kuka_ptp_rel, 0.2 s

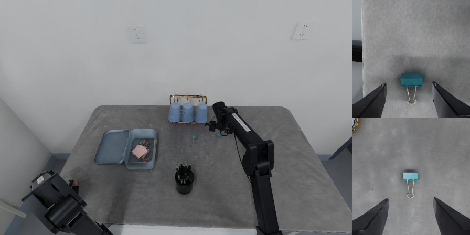R joints 14 135 127 -59 11 23, 541 -197 84, 38 -9 -92, -19 -98 2, 49. L joints 56 88 50 -52 2 -43, 137 493 24, -2 -3 -100, 99 15 -2, 49. Camera -121 15 854, 71 4 -71, 3 -100 -2

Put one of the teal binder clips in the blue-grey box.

R: GRIP(49.6)
L: PTP_REL {A1 -0.09, A2 1.03, A3 -1.04, A4 2.09, A5 0.06, A6 -0.25}
L: GRIP(8.4)
